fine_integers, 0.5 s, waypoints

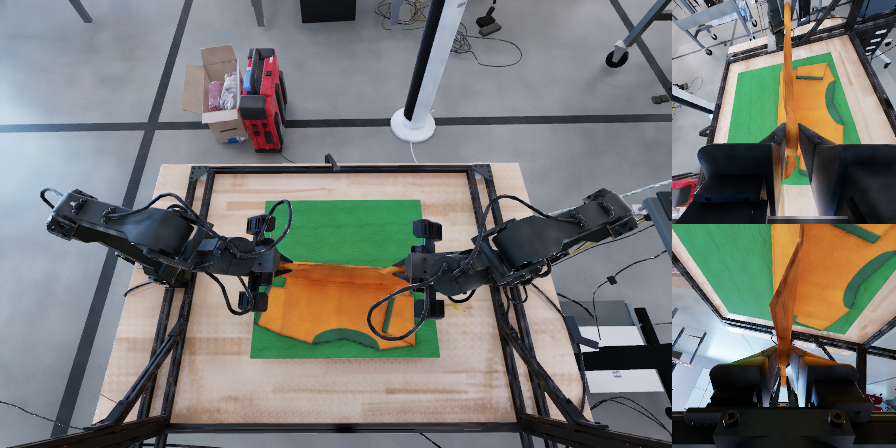R -64 -111 293, 20 64 -74, -97 4 -23, 12. L -53 115 291, 13 -66 -74, -97 5 -22, 12. Camera -259 9 931, 42 1 -91, 0 -100 -1
-6356,-11130,29287,-17713,16909,4179,1179,-5307,11515,29109,17365,-19876,8771,1185

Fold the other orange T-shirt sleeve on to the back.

5395,-11954,28798,-17923,18033,6137,0,5975,10704,28640,17867,-18573,6777,0
